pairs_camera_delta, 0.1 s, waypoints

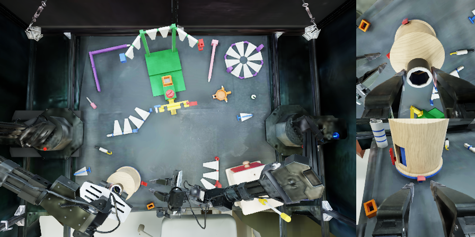R -99 257 778, -96 -12 24, 15 -99 9, 24. L -199 231 668, -3 9 100, -87 -49 2, 36. Camera 857, 2 -9 -100

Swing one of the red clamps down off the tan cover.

R: position x=+1 y=-1 z=-4 rotation rx=+0.3 ry=+0.6 rz=-0.2 grip=-1 | L: position x=+0 y=+0 z=+0 rotation rx=-0.2 ry=+0.0 rz=-0.3 grip=-36
